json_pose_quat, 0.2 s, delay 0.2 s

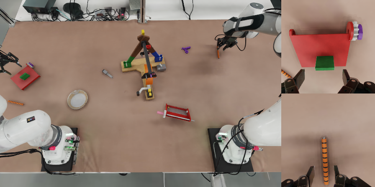R 642 -591 52, -1 0 -100, -11 -99 0, 38. L 434 882 109, -27 -31 -91, 75 -66 0, 74. Camera -53 19 934, 35 1 -94, 0 -100 -1
{"right": {"position": [0.642, -0.591, 0.052], "rotation": [0.002, -0.998, 0.055, 0.006], "gripper": 0.038}, "left": {"position": [0.434, 0.882, 0.109], "rotation": [0.088, 0.891, 0.404, -0.189], "gripper": 0.074}}

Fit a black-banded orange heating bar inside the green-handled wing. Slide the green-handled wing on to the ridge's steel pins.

{"right": {"position": [0.645, -0.591, 0.029], "rotation": [0.000, -0.998, 0.055, -0.003]}, "left": {"rotation": [0.088, 0.891, 0.404, -0.188], "gripper": 0.075}}
